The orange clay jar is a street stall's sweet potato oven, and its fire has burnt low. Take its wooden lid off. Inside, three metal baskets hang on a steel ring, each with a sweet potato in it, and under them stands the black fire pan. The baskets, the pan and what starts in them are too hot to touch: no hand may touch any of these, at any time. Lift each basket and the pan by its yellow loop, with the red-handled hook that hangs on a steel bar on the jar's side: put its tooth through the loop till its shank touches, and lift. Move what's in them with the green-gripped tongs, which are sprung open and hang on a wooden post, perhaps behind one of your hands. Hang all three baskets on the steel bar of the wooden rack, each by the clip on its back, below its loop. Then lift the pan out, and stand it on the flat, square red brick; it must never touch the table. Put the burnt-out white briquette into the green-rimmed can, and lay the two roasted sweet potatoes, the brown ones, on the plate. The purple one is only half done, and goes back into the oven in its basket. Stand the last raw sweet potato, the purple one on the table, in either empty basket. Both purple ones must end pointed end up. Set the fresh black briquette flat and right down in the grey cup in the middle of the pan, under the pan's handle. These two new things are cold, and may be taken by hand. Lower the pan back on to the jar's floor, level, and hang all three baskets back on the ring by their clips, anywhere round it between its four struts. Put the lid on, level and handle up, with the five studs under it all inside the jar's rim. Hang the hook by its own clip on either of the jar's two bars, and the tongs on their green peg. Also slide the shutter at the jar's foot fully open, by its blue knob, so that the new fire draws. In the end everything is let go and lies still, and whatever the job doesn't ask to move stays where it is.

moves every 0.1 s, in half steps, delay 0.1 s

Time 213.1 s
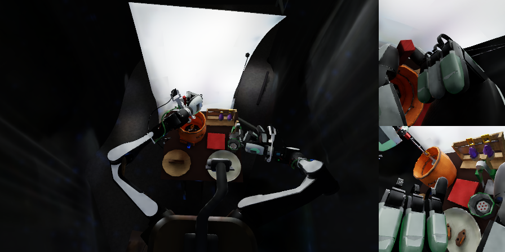C560 R568753386499564577598486513071 L484749434465573559588504547014

L498520502
L500512500
L500512500
L500514500
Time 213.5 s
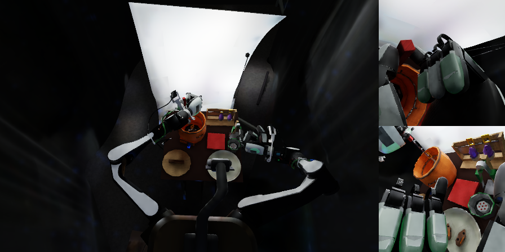C560 R568753386499564577598486513071 L484751434465573559588504547014

L500514500498500502490
L500512500
L500510502
L502508502
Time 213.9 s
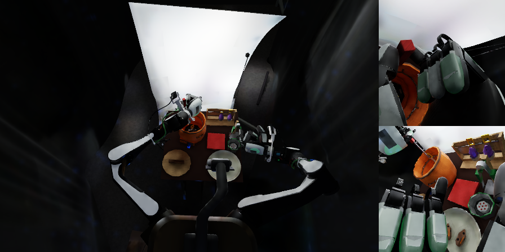C560 R568753386499564577598486513071 L484754434465573558588505547014

L502506500
L502504500
hold
hold
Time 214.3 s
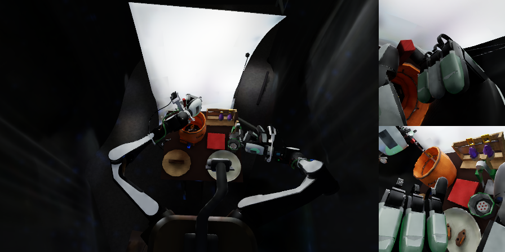C560 R568753386499564577598486513071 L484754434465573558588505547014

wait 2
L502500494
L503498488
L505496484
L507494484
L507474482
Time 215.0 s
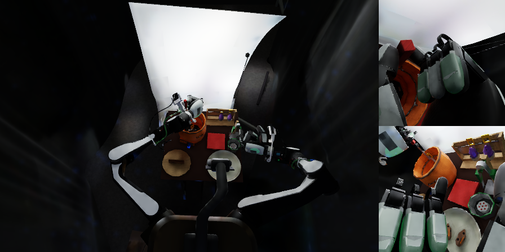C560 R568753386499564577598486513071 L486754431465573558588505546014

L507454482
L521436487504502496490
L531430490506504494490
L551452489511512489490
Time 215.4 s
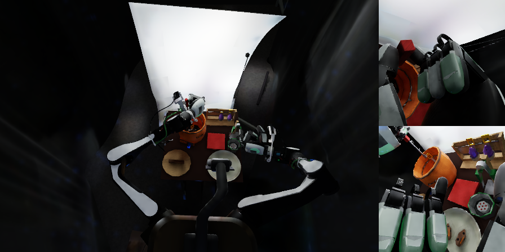C560 R568753386499564577598486513071 L488744429465573559588504547014

L571476486517518485490
L563494486513518489490
L566504490512522491490
L572504494513526487490
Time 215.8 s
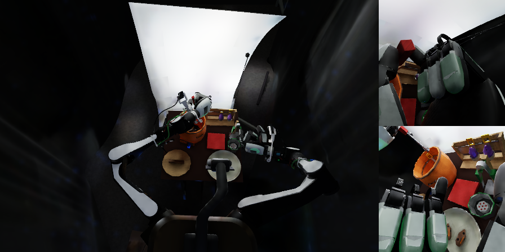C560 R568753386499564577598486513071 L500741427480569569593491536014

L556504497512520491490
L558512503508522500490
L567516508504526502490
L567518510502526500490
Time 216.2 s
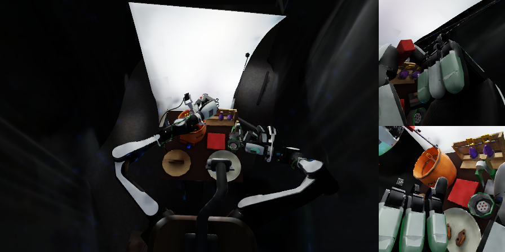C560 R568753386499564577598486513071 L511742428494565576597485520014

L571520510496524504490
L573524514495524512490
L577518520499524518490
L557506515501516514490
